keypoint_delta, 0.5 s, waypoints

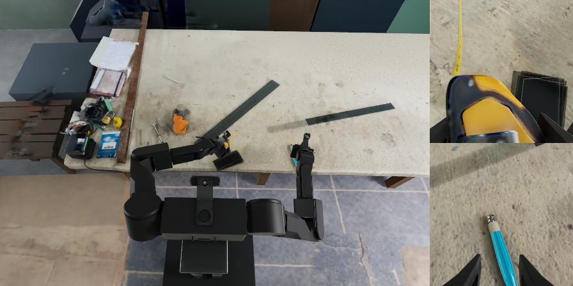R 452 1160 632, 16 71 69, 97 1 -23, 31. L 61 1190 656, 55 74 38, 58 -2 -81, 66. Camera 1278, 0 87 50, 100 0 0

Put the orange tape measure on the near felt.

R500500500495500501504500499 L630521502490503484540500461
